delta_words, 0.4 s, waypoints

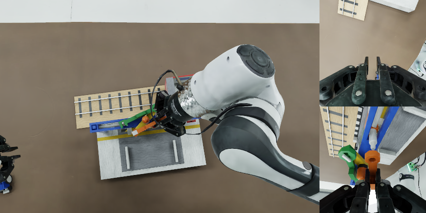R 1 635 53, -48 85 -22, 42 1 -91, 11. L -387 610 -36, -1 100 0, 39 1 -92, 20. Camera 873, 1 99 15, 100 -1 0

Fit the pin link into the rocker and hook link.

R down 9 away 1 tipaway 1 cw 1 tipright 1 close 10 L right 0 tipaway 0 open 1
